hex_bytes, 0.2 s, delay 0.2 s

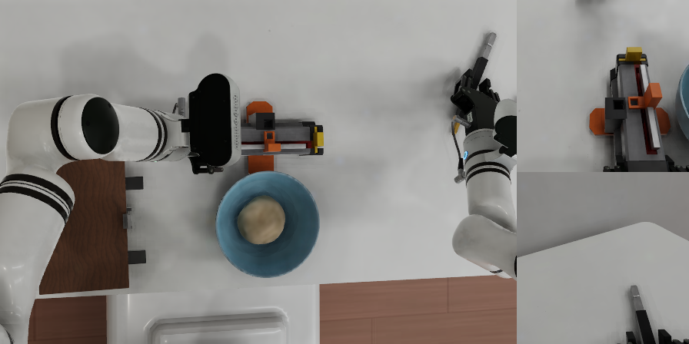R 550 832 137, 31 61 73, 92 2 -40, 28. L 126 808 37, 54 84 1, 2 0 -100, 44. Camera 854, 22 98 -1, 98 -22 0

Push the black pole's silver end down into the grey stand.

8037FD803800800800FFF800800800800800800FFF
